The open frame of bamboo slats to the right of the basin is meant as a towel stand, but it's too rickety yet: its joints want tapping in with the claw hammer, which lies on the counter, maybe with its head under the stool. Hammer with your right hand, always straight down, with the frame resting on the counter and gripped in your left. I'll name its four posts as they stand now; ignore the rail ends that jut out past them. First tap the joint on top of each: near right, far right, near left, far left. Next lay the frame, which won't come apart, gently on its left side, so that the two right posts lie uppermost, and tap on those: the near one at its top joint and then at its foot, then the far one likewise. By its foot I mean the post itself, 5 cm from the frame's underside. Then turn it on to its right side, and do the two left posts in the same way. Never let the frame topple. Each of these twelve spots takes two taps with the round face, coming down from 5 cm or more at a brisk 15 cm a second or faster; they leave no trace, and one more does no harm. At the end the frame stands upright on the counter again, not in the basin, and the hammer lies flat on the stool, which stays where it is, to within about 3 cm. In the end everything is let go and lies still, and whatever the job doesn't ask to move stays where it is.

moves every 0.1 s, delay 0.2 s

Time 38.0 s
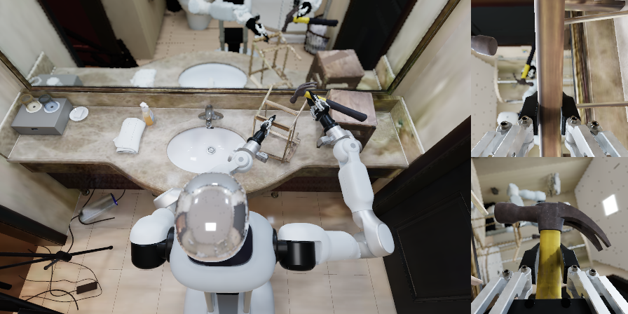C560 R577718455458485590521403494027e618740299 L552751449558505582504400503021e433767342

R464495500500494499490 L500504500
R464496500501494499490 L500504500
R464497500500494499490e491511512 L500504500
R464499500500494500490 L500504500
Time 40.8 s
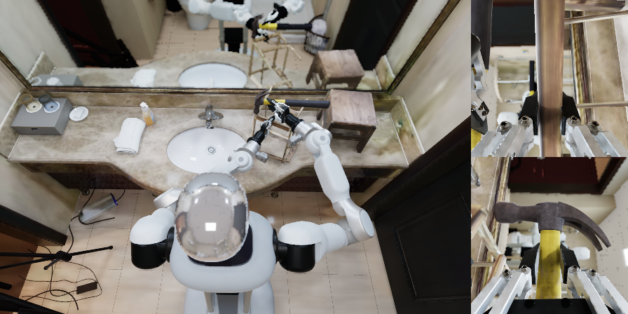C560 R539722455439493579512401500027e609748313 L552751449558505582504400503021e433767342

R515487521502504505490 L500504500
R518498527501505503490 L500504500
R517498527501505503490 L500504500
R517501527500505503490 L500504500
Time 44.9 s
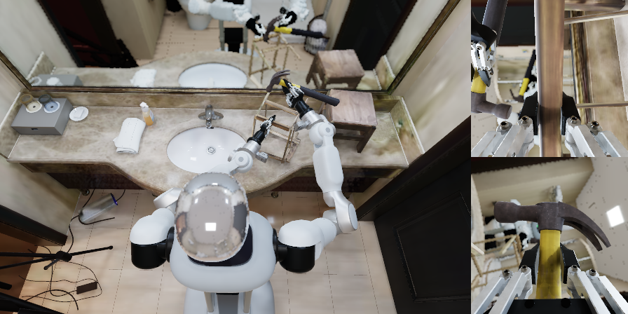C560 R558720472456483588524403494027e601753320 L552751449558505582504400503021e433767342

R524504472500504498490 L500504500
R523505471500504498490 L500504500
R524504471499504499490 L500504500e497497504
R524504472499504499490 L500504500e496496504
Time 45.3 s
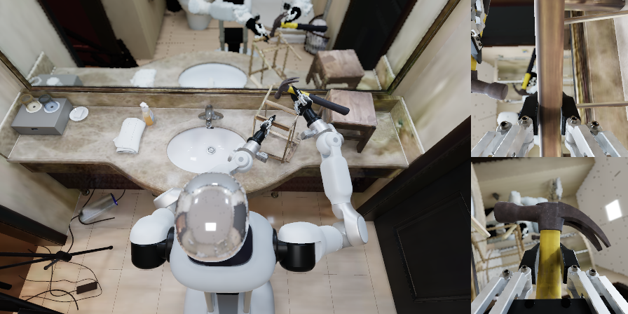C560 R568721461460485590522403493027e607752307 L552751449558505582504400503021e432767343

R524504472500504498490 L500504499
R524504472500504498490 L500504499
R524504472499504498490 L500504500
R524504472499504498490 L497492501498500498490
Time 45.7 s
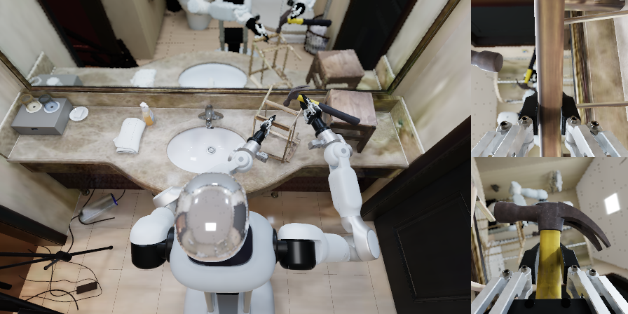C560 R577722450465485593520402492027e612750293 L552751449558505582504400503021e432766344

R523504472499504498490 L494481503497500496490
R523505472499504498490e501495466 L486477507495499489490
R523505472499504498490e498497467 L481475509494498484490
R524505472499504498490 L479480508494498482490
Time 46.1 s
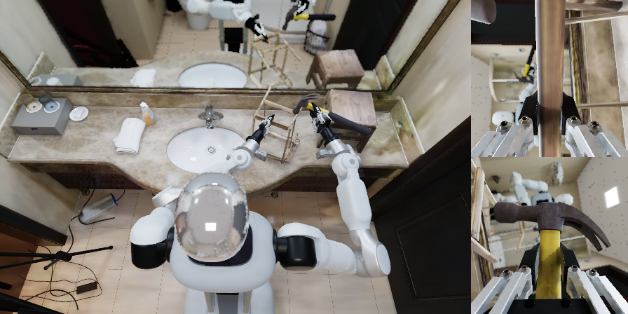C560 R587723439470487594518402492027e615746280 L549749451557507582498401510021e431767342

R523505472499504498490 L479481507494498482490
R523504471500505499490 L479486506494497482490e499508488
R523505471500504499490 L480487506495496481490e500507489
R523505472499504498490 L481492505495495482490
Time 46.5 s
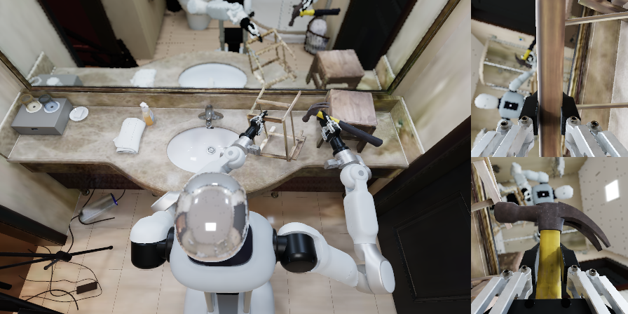C560 R596724428475488596516402492027e613746268 L540747454556503583474406521021e431771337

R524504473499505498490 L480495504495495482490
R521504475499504499490 L482499501495495481490
R519505477499503499490 L483501500495495481490e502508484
R515503482 L484506498495495482490e500507486
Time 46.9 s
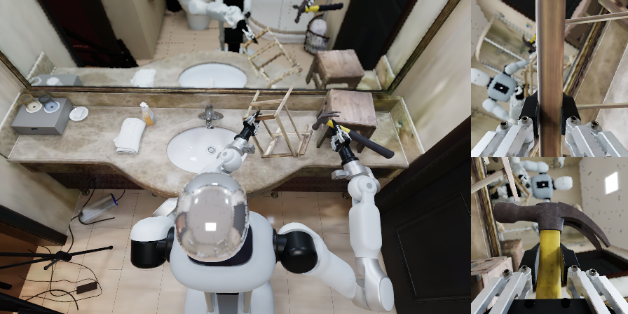C560 R605725418481489597514401492027e609746257 L532750456550499587450418527021e432775330

R511502487500502499490 L484509498496495483490
R506501493 L486515496496495482490
R502501498 L487515495496494481490e505507482
R500499500 L487519494496494481490e502505486
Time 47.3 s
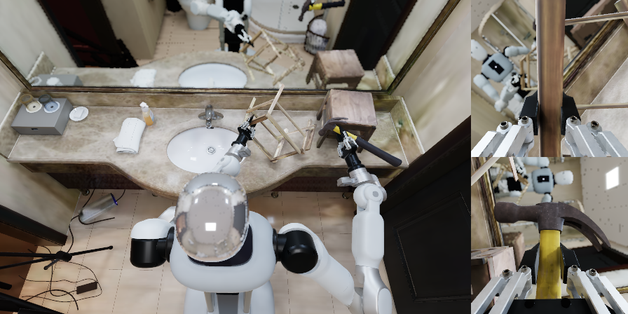C560 R610726412483489598513401492027e606746252 L526759454542494591427438530021e434779321

L491519492498494483490
R492499503 L493523490497494483490
R484499507 L493523490497494482490e507503488
R473500511 L492523491498493483490e503501495
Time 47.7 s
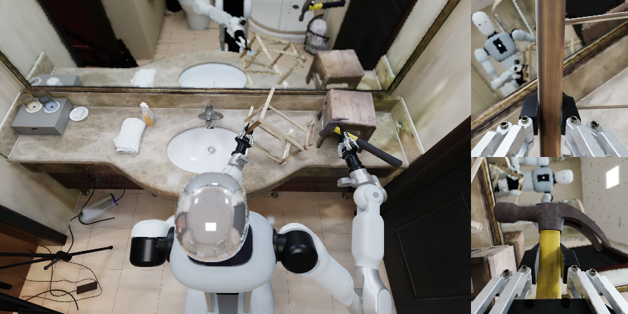C560 R609726412484490598513401492027e606747252 L523770451535491593414456528021e437781314

R468499513 L497523490499494485490
R465498514 L500523489498495485490
R465498514 L499525490498495485490e510500497
R465499514 L496524492499494485490e507499505
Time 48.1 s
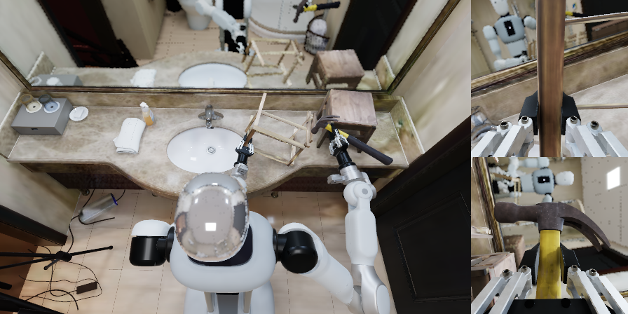C560 R598726417484489598513401492027e606748255 L521783446525489596405477522021e440782310

R465499515 L501523491500494486490
R467499514 L503516494500496490490
R470498511 L503508498501498495490e501496515
R477498509 L499501501502498497490e498496516
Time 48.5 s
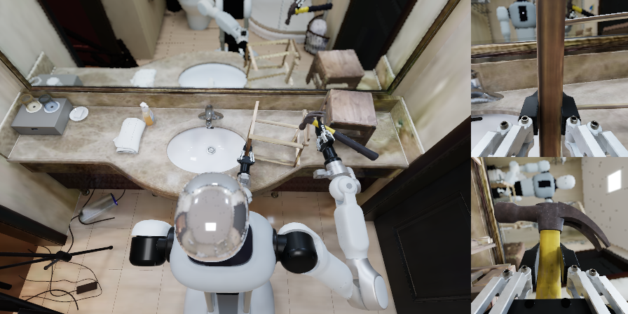C560 R584726423484490598513401492027e607750261 L520796441515488598401496515021e443782312

R481498507 L500499502
R485499506 L500500502
R487499505 L499500502
R490499505 L499500502500499500490e494495516
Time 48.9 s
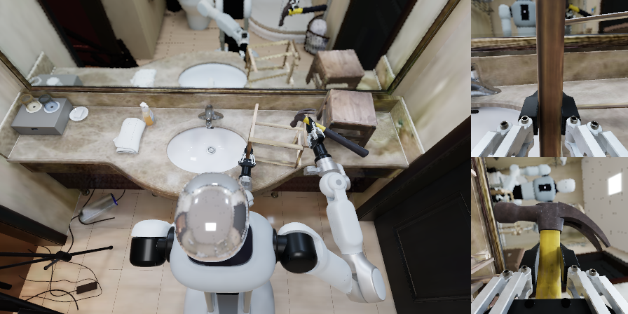C560 R578726425483489598513401492027e608751265 L520798441515486598401497514021e443781316

R492499504 L499500501e492495518
R492499503 L499500502
R493499503 L498502501
R492499503 L498503501500499501490
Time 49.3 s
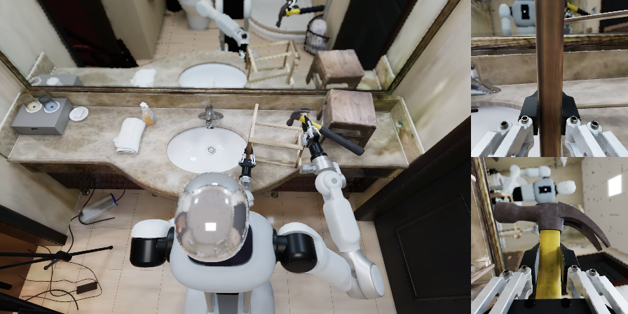C560 R575726427483489598513401492027e608752268 L521799442515486598401497514021e441780319

R493499503 L499503501e497496512
R495499501 L499503501e497496512
R498500500
R500500500 L498501500
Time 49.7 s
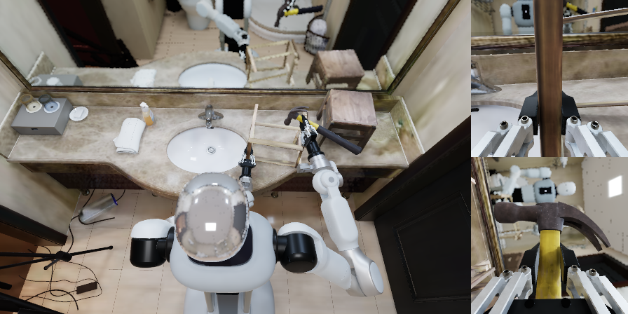C560 R572726428483489598513401492027e608753269 L521799442514486598401496514022e441779321

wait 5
R485499501500498501490
R470498503501496502490
R470496502501496502490
R471499502501496502490
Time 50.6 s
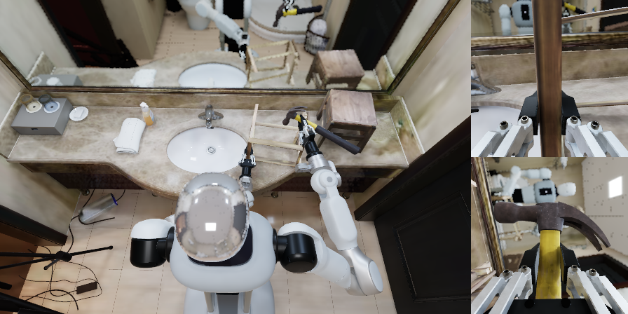C560 R567726428481489598514401492027e607754271 L521799442514486598401496514022e441779322

R466502502502496502490
R471502501502496502490
R473508501501496502490
R472514502501496502490
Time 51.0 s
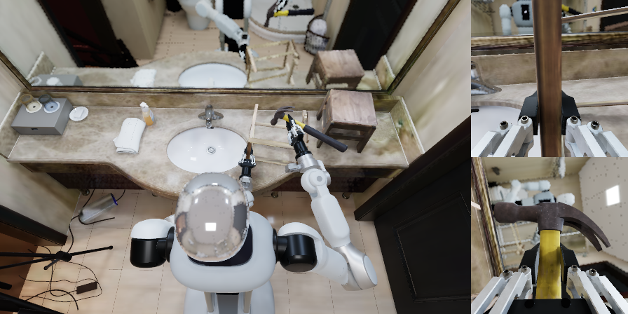C560 R555727429476487596517402491027e605757275 L521800442514486598401496514022e441779322

R476516502501496502490
R478518502501497502490
R476522503501497502490
R478520502500497502490
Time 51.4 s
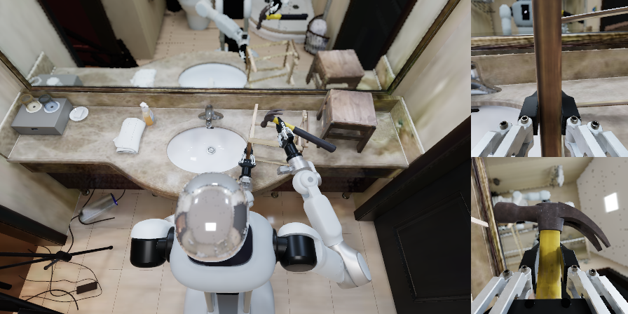C560 R546732429472485595519402490027e602761277 L521800442514486598401496514022e441779322

R479520501500497502490
R477522502501497502490
R479522502500497502490
R487526502497498496490
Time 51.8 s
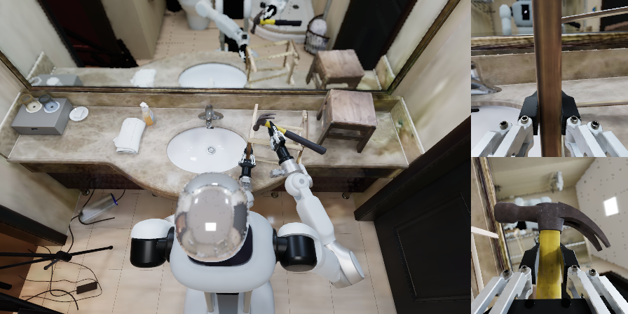C560 R537741430469483594522403490027e598764278 L521800442514486598401496514022e441779322

R493531502496499490490
R494534502495500488490
R494535503493500486490
R492534503493499483490
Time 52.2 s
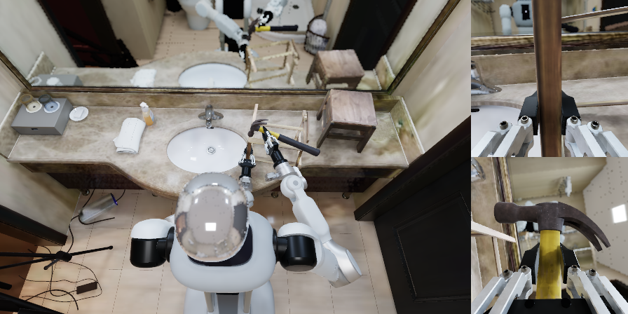C560 R533753431466492594511401495027e597765279 L520800442514486598401496514022e441779322

R498504500500500497490
R505479498504500512490e490507492
R509461497507500518490 L501498501
R510451497508501519490 L501498501
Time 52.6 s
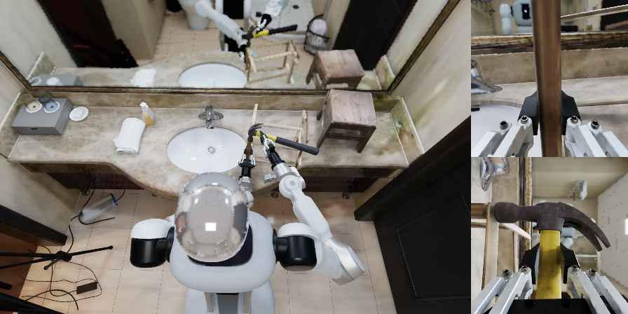C560 R532756431465495594507400497027e598764280 L520800442514486598401496513022e441779322

R503483498503500505490
R496519500497500492490
R494537502494500488490
R493535502494500486490
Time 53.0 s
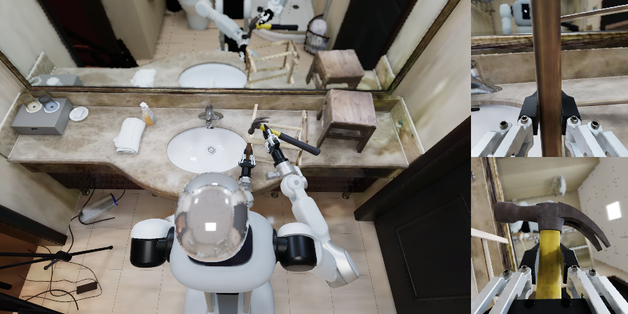C560 R534749431467488594515401493027e596766279 L520800442514486598401496513022e441779322

R492535503493499483490
R498504500499499498490
R505479498504500513490
R508460497507500518490
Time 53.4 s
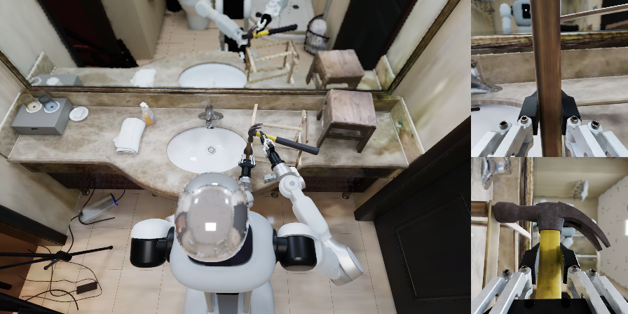C560 R532759431465499594501400499027e598765280 L520800442514486598401496513022e441779322

R509452497508500518490
R520465494505501510490
R530485491501502503490
R530497492
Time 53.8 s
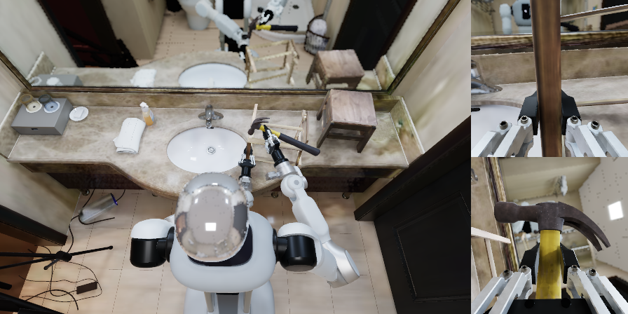C560 R538743430468483593523403490027e597765276 L520800442514486598401496513022e441779322

R529496491500501499490
R533495490500502499490
R531495491e507489483
R530497491500501499490
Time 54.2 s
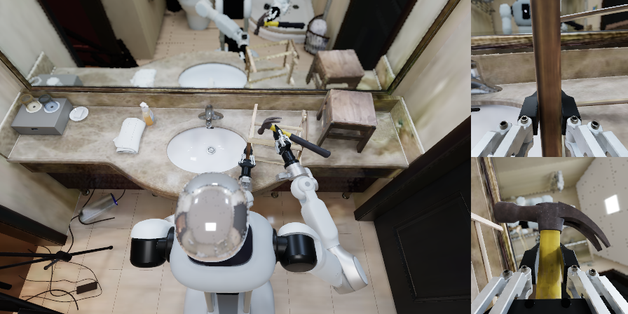C560 R550741427470484594522403490027e600761271 L520800442514486598401496513022e441779322

R533497490500502499490
R532498492
R531500492
R534501491499502499490
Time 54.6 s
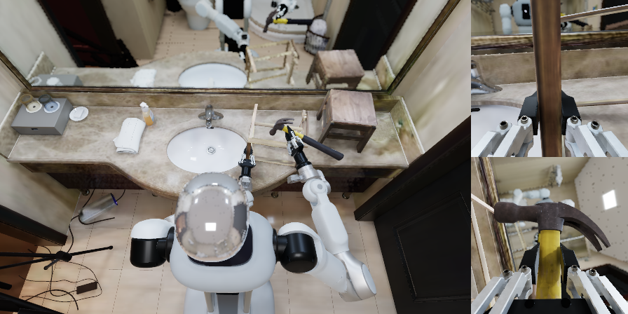C560 R562740424472483595521403489027e603756265 L520800442514486598401496513022e441779322

R533501492499503499490
R532501491
R535502491500502500490
R534503493
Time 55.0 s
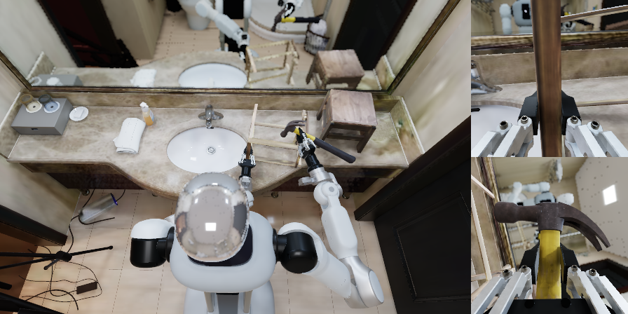C560 R573740420473484595521403490027e606751260 L520800442514486598401496513022e441779322

R532503492499502499490
R535502491
R533501492
R517517497497502495490
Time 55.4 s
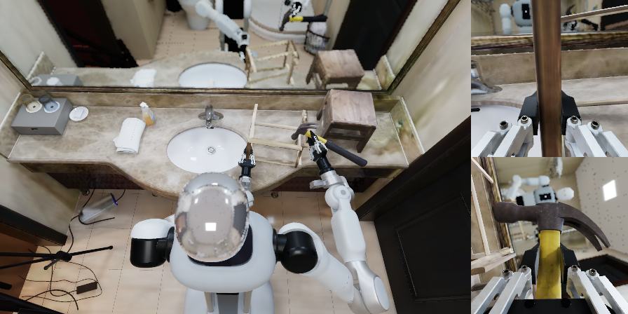C560 R588741417476485596519402489027e607748255 L520800442514486598401496513022e441779322

R502531501494501490490e502497499
R495536502493500489490
R495535503492500487490
R493535504491500485490
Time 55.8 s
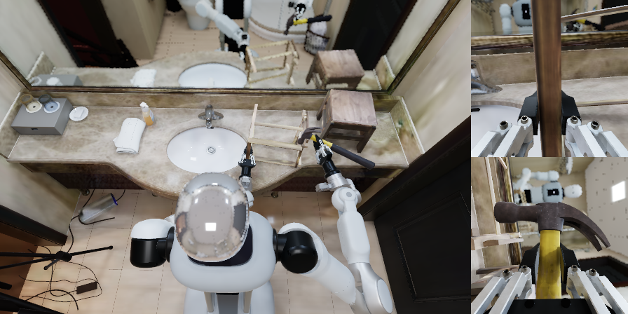C560 R590750417476494597507400495027e608746255 L520800442514486598401496513022e441779322

R498506500498500498490
R503480497505499512490
R509460495509500517490
R512449496510501517490
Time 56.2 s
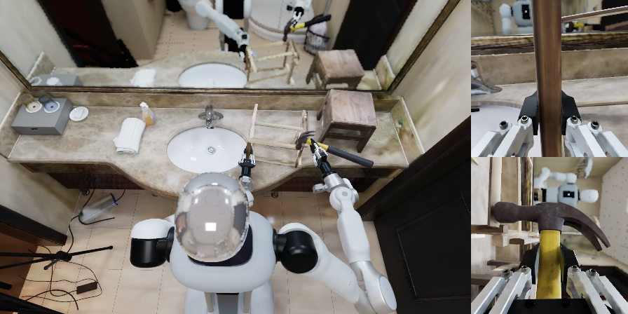C560 R589754417475497597504400498027e609745255 L520800442514486598401496513022e441779322

R504481499504500504490
R497518502497500492490
R495536503493500490490
R494536503492500487490
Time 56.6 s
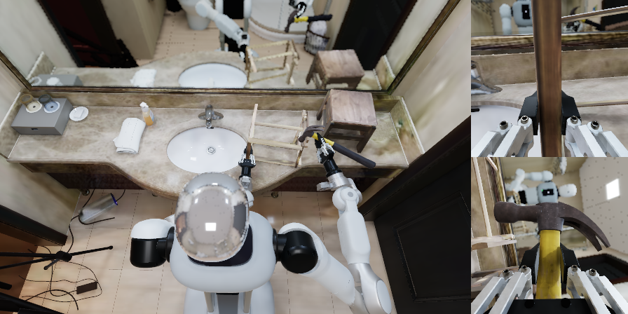C560 R591746417476490597511401493027e607746254 L520800442514486598401496513022e441779322

R494536503491500484490
R499505500498500498490
R503480497505499512490
R509460496509500517490
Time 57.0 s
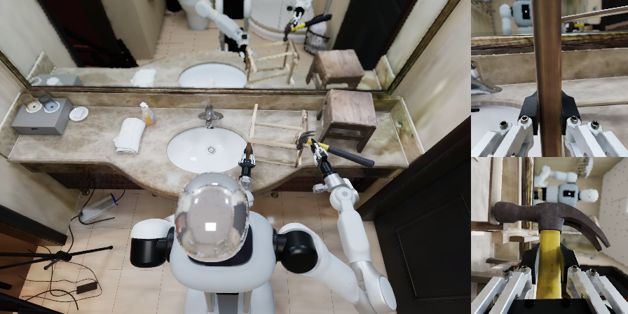C560 R589756417476501597497400501027e609745255 L520800442514486598401496513022e441779322

R511449496510501517490
R506465497507500510490
R501488499503500503490
hold
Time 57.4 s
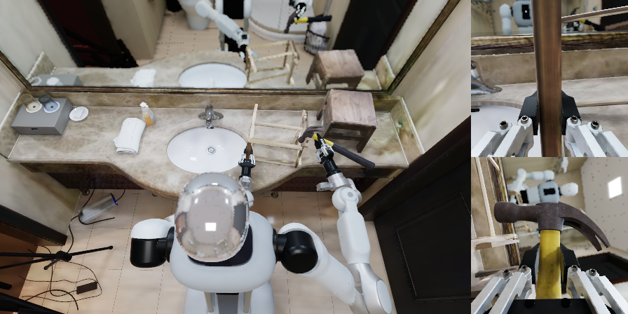C560 R591741416477485596518402490027e607747254 L520800442514486598401496513022e441779322

hold
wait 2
R489499509
R477498519
R473497519
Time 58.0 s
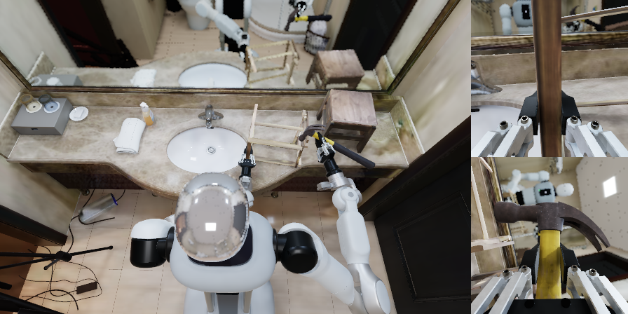C560 R591741417478485596519402489027e606748256 L520800442514486598401496513022e441779322

R472495519
R471496521
R473495519
R473495519
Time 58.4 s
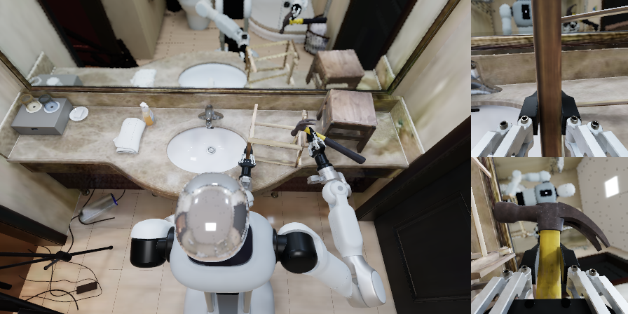C560 R580741425478486596519402490027e606752263 L520800442514486598401496513022e441779322

R472497521500499499490
R473497519
R475497520
R473499522
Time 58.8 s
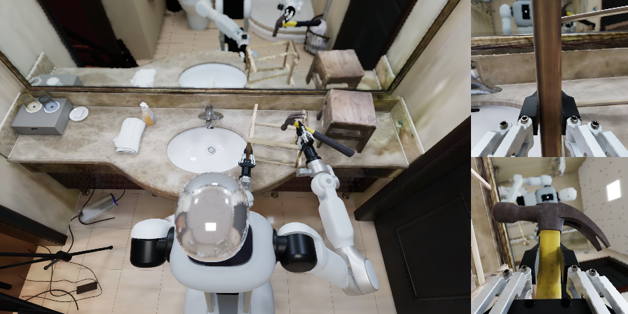C560 R570740433477486596518402490027e605757273 L520800442514486598401496513022e441779322

R474499519
R474499519
R473501522
R475501519
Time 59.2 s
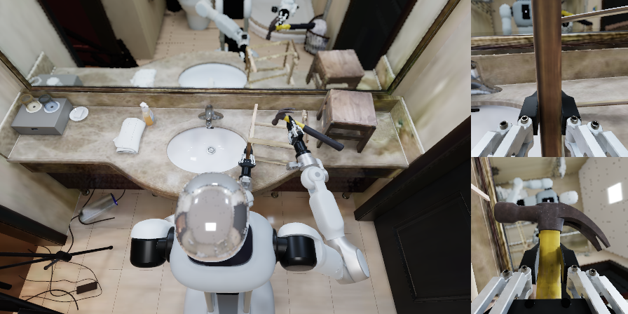C560 R559741442477486596518402490027e600762283 L520800442514486598401496513022e441779322

R474500519
R472502522
R474502520
R475501520
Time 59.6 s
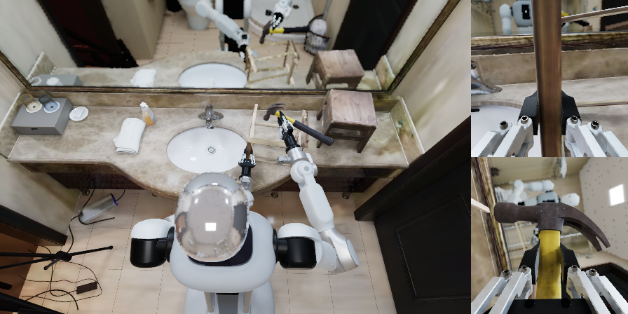C560 R548742450477486596518402490027e595767293 L520800442514486598401496513022e441779322

R473502522500500499490
R474501519
R483514511497500495490
R491529505494500490490
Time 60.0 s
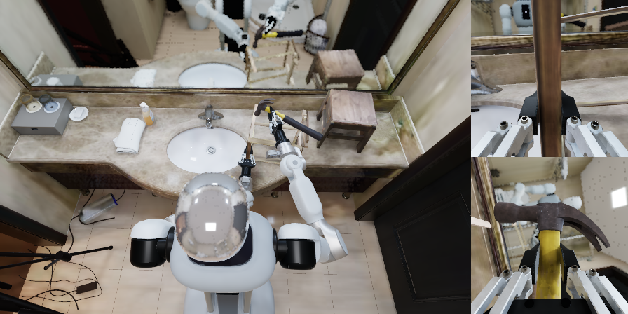C560 R540743457477486596518402490027e591769300 L520800442514486598401496513022e441779322

R494536503493500488490
R494534503492500486490
R493534504491500484490
R498503501499500497490
